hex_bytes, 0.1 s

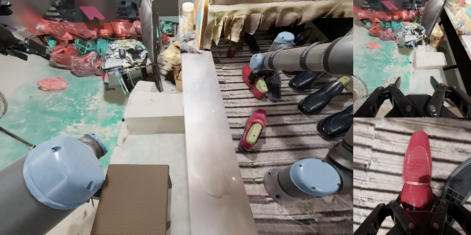R 509 709 737, -1 100 7, 98 0 19, 87. L -534 338 502, 1 88 47, 100 0 -3, 87. Camera 752, -2 83 55, 100 2 0

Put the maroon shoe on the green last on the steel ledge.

8018037F87FE7FF7F974E80080080080080080000E
